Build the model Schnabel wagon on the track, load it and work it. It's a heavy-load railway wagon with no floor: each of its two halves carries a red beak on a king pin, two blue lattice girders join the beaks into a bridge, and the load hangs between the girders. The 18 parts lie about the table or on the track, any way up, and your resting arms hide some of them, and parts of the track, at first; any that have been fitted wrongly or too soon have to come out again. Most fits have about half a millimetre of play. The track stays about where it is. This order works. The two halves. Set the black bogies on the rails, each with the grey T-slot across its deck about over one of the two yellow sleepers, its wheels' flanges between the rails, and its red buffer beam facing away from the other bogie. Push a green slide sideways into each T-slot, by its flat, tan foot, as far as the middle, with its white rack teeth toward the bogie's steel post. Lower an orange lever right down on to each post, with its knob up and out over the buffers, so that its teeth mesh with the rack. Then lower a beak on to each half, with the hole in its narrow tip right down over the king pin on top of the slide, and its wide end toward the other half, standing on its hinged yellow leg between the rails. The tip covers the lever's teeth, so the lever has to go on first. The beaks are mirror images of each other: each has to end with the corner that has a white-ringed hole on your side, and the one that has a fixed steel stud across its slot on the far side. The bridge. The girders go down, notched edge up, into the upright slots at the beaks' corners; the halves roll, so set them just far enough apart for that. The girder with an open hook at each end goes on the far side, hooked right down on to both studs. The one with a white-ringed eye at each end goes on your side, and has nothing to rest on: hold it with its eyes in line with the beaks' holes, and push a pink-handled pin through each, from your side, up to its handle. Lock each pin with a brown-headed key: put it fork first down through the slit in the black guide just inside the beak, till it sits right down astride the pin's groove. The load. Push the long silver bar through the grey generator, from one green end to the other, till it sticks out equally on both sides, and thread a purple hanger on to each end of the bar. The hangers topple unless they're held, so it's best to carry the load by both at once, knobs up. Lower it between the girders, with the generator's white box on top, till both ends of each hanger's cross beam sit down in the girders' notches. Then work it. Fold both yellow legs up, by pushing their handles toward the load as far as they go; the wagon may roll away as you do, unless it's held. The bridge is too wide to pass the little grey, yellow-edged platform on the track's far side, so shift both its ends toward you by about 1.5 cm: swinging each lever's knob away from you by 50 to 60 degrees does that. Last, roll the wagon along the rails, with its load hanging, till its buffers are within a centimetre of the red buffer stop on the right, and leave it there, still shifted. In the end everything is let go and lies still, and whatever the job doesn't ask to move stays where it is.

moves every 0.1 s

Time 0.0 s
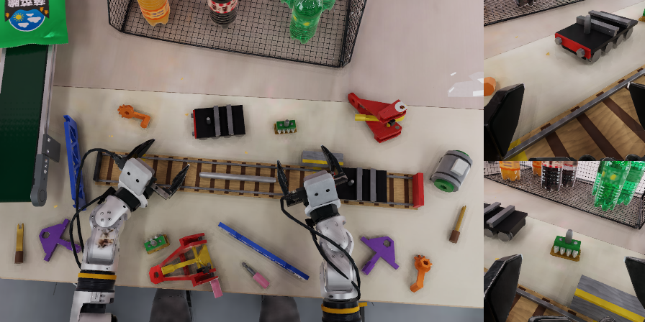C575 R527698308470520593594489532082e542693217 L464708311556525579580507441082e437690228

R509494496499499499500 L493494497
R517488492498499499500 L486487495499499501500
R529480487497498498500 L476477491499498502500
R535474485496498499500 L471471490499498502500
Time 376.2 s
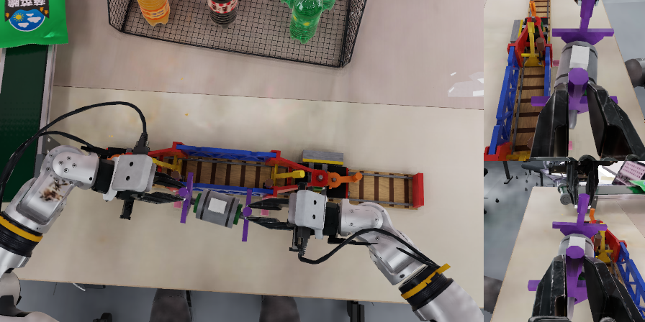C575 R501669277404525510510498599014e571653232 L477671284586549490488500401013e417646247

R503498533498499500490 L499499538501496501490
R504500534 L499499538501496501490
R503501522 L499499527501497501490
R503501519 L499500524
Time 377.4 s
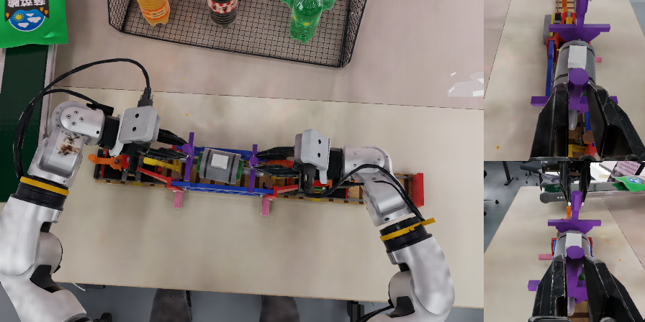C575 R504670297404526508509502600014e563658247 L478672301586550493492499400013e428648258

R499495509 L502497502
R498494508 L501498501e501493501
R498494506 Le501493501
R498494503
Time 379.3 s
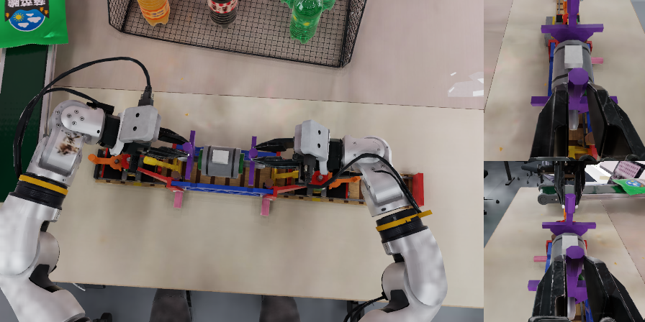C575 R503669299404526507507501600014e561658249 L478671301586550493492501400013e428647259

R500513500 L502512499
R501517500 L502515499
R502520501 L501517499
R502520501 L501517499
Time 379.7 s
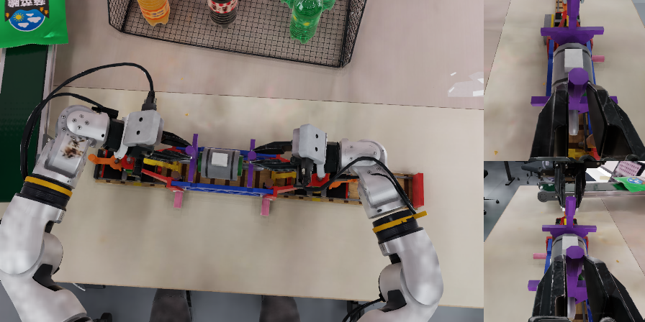C575 R503673299403525507507500600014e560660249 L479675301587549493492501400013e428649259

R502520501 L500518500
R502520500 L500518500
R502520500 L500517500
R502518500 L499516499
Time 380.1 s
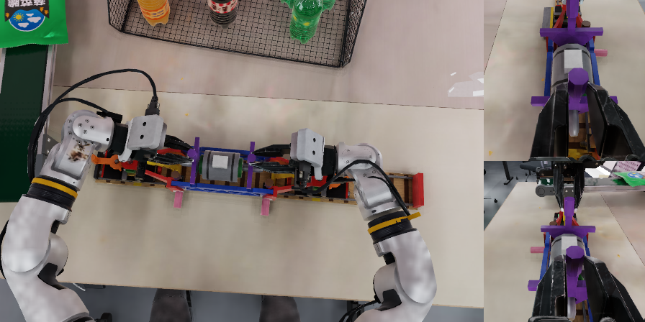C575 R503678299403525507508500600014e559662249 L479680301587549493492501400013e429652259

R502516500 L499514499
R502515499 L500513499
R502515499 L500512499
R502514499 L500512499
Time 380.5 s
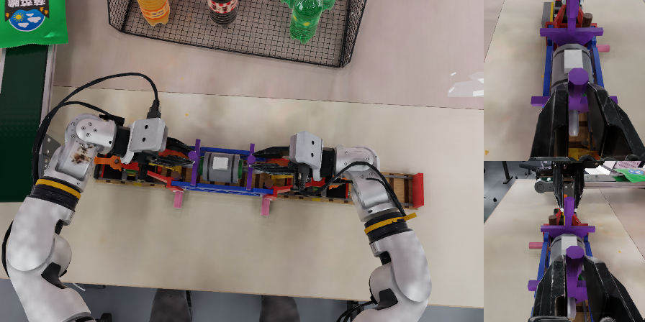C575 R503681300403525508508500600014e558664249 L479683301587549493492501400013e429653259

R502513499 L499511499
R502511499 L499508499
R502508498 L499506498
R502507498 L499505498
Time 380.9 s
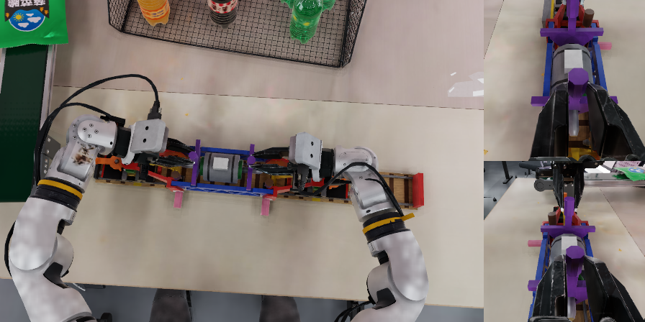C575 R503682300403525508508500600014e557665249 L479685302587549494492501400013e430654259

R502507498 L499505498
R502506498 L499505498
R502506498 L500505498
R502505499 L500504498
R501503499 L500502499
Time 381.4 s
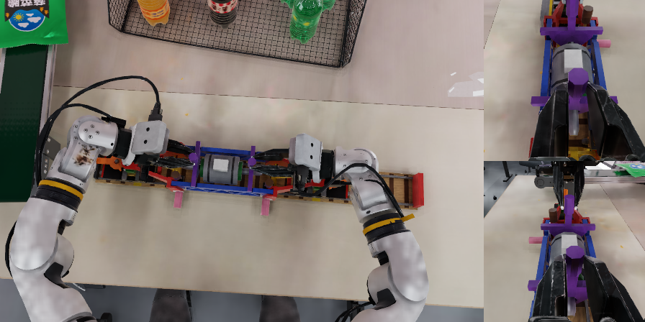C575 R503683299404526508508500600014e557665249 L479686301587549493492501400013e430654259

hold
hold
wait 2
R500501501 L500501500
R500503501501500500490 L500503500
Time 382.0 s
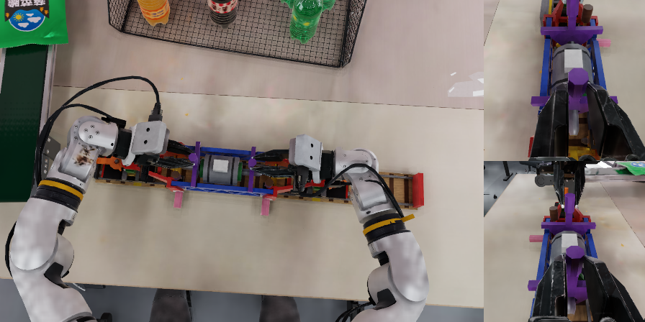C575 R503684299404527507508501600014e558665249 L479686301587549493492501400013e430655259

R500505501 L500505500
R500506500 L499506501
R500506500 L499506501
R500506500 L500505501
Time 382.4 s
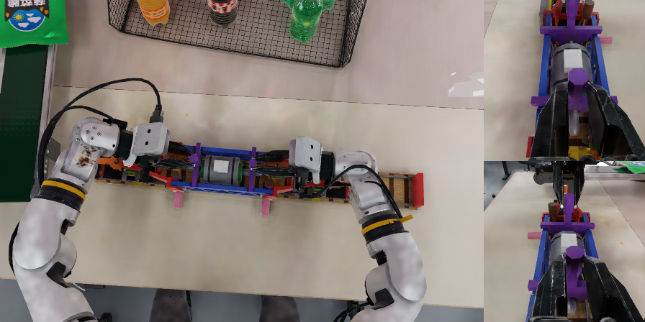C575 R504686299404527508508499600014e557666249 L479688301587549493492500400013e430656259

R499506500 L500506500
R499507500 L500506500
R499508500 L500506501
R499507500 L500506501
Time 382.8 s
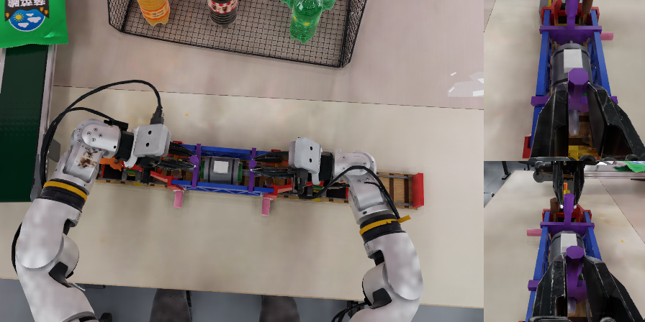C575 R504687300404526508508499600014e556667249 L479690301587549493492501400013e431657259

R500506500 L500505500
R499505500 L500504500
R499505499 L500505499
R499505499 L500504499
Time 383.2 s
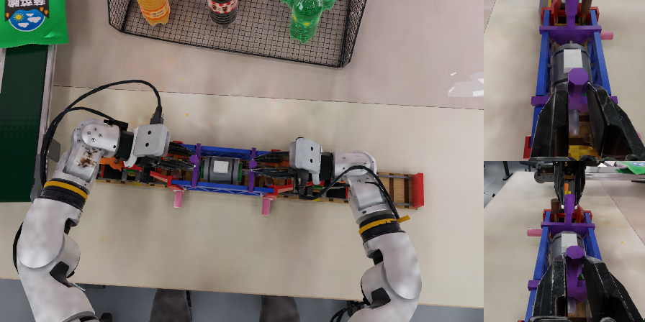C575 R504687299404526507507498600013e556667249 L478690301587549493491501400013e431657259

R499505499 L501504499
R499505499 L500504499
R499504499 L500505499
R499504499 L500504499
R499504499498501499518 L500504500498499500517
R499504499498501499518 L500504500498499500517
R499503499499500500514 L500504499498499500514
R500498501
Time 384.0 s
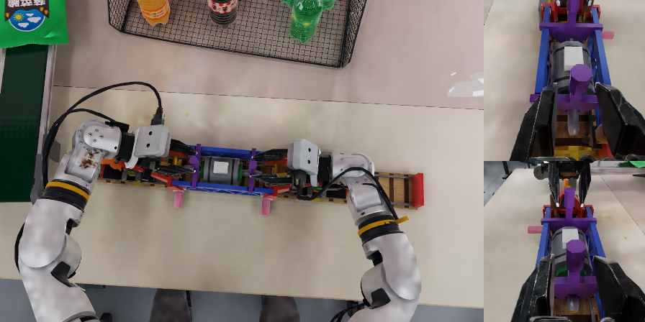C575 R503689299404527508508500600030e556668249 L479691301587549493492500400029e431657259

R501498501
R501498501
R501498501
R507496500 L493495501
R513494500 L489492501
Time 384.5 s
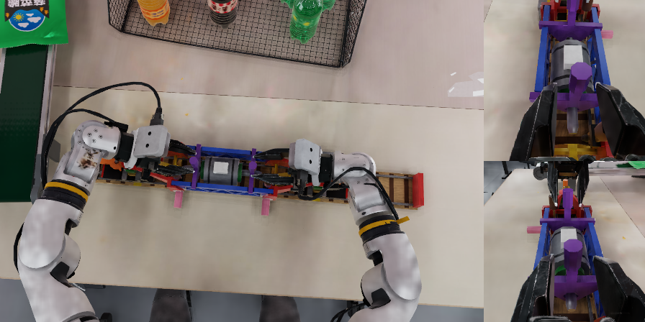C575 R505689299404527508508499600030e556668249 L477691301587550493492499400029e431657259

R515493500 L487489502
R509495500 L492490502
R507496500 L494490502
R507496499 L495491502
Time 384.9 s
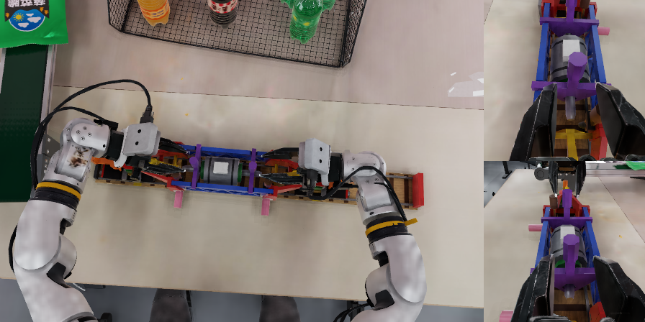C575 R508687299404527508508499600030e557666248 L474689301586550492492499400029e430656259

R509495500 L494490502
R508495499 L494490502
R507495499 L494490502
R508495500 L494490502
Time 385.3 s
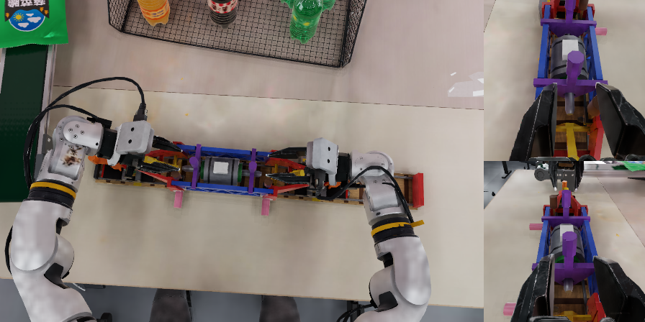C575 R511686299404527508508499600030e558666248 L472687301586550492492499400029e430655259

R505497500 L496493502
R503498500 L499494502
R502499500 L500495502
L501496502
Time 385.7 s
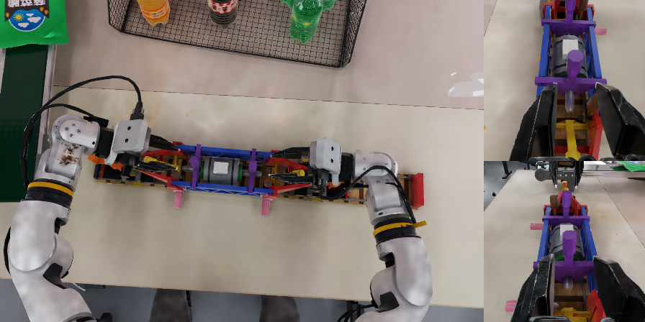C575 R512685299404527508508499600030e559665248 L471686301586550492492499400029e430655259

L500496502
L501496502
L501497501
L501498501
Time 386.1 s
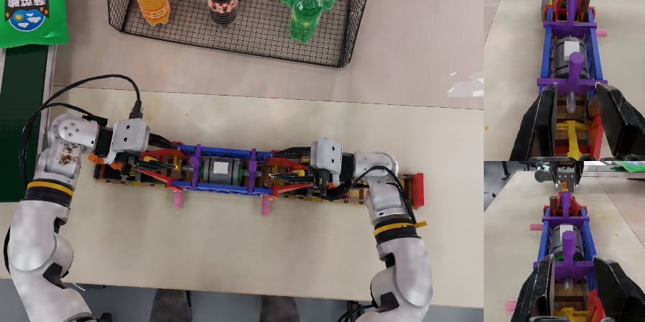C575 R512685299404526508508499600030e559665248 L471685302587549493492499400029e430655259

hold
hold
hold
hold
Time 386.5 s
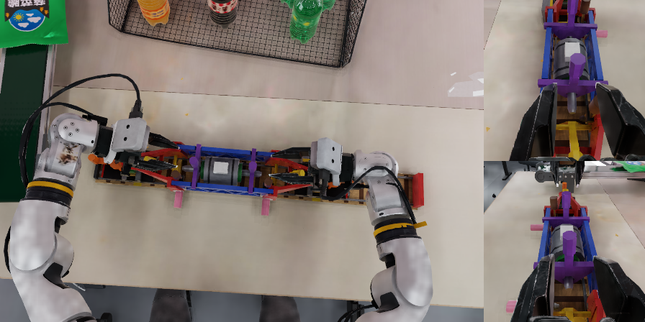C575 R512685299404526508508499600030e559665248 L471685302587549493492500400029e430654259

R507496500500500494476 L496492499501501505477
R515491499499500488476 L491484499501501510477
R525490498499500480488 L484480498501501518488
R529493496499499476500 L479482498500500523500
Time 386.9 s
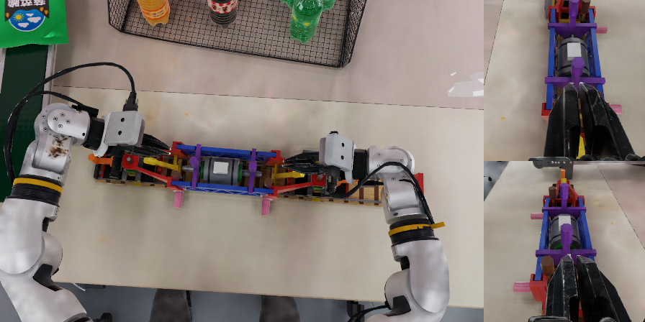C575 R517682299408537509509499600003e562660247 L469679303582556494492502400003e428649258

R533508496499500474500 L468498498500499529500
R532521496498500474500 L461513499500499532500
R527530497498500479500 L462531500500499529500
R522531499499500483500 L466539501501498524500
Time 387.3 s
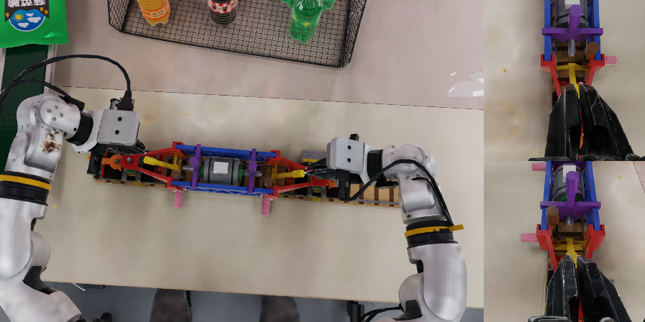C575 R528687297423563507508499600003e565654245 L457681303557582497491502400002e427642258

R516526501500501489500 L475540501501498517500e499502499
R511522500500501492500 L481536500501499513500e500502500
R507513501500500495500 L487526500500500508500
R504507501 L490520499500500505500
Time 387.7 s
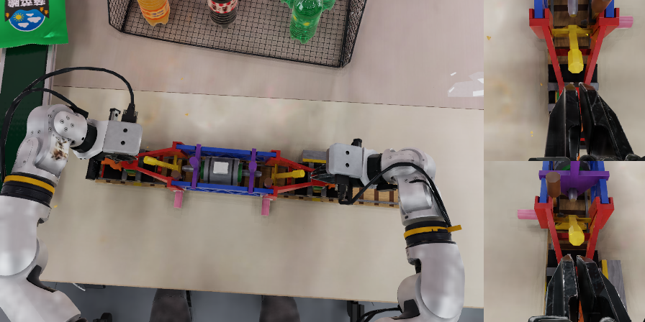C575 R531693296428569506508499600003e565655245 L452690303546589498491503400002e427643258

R503504501 L493513500500499503500
R502501502 L494508500
R502501502 L495505500
R501501502 L495504499
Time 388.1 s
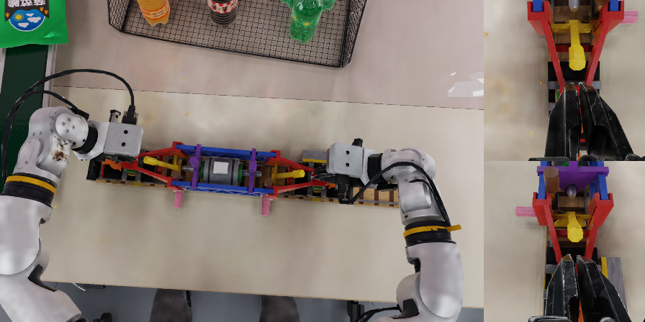C575 R532694296428570507508499600003e564656245 L451693304545589499491503400002e427644258

R501501501 L496504499
L496504499
L496503499
L497502499
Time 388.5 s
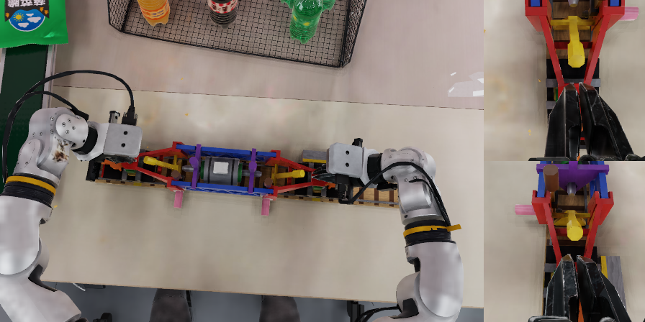C575 R532694297429570507508498600003e564655246 L450693303544590499491503400002e427644258

L498501500
hold
hold
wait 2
R494500501501500500500 L506500500
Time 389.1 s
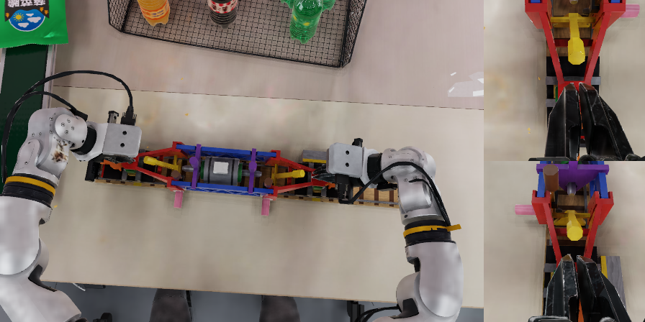C575 R532694297429570507508498600003e564655246 L450694303544590499492503400002e427644258

R489500502502500500500 L512500500501500501500
R485500501 L517500500
R483500501 L519499500
R482500500 L519499500
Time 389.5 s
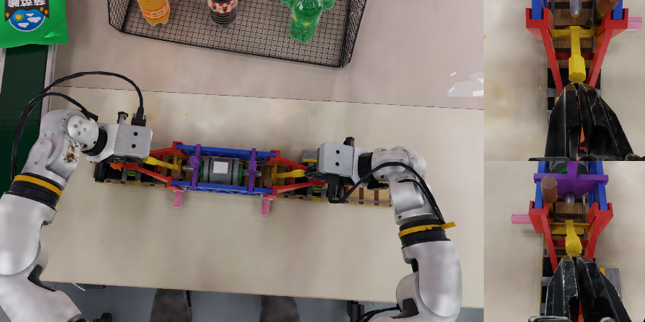C575 R528694298430570509509497600003e564655246 L454694304542591500493503400002e427643258

R481501500 L520499499
R476501499 L525499497
R473502498499497502500 L529499496499504498500
R469503497499497503500 L534500495499506497500
